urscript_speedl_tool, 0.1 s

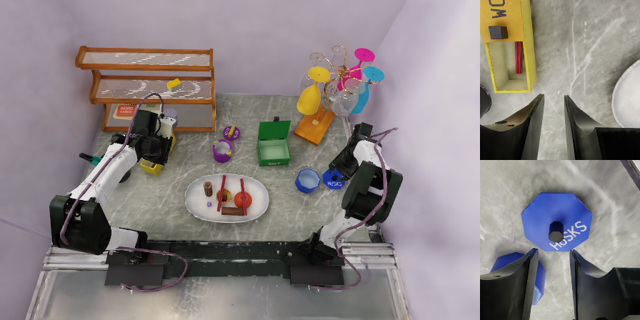R 432 919 454, 18 97 17, 69 0 -72, 33. L -236 837 465, 18 86 48, 94 0 -35, 21. Camera 976, 4 87 48, 100 -5 0

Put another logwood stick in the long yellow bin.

speedl(in_tool([0.000, 0.000, 0.000, 0.00, 0.00, 0.00]), a=5) # right
rq_move(158) # right
speedl(in_tool([-0.077, 0.238, -0.074, 0.13, 0.08, -0.27]), a=5) # left
rq_move(196) # left
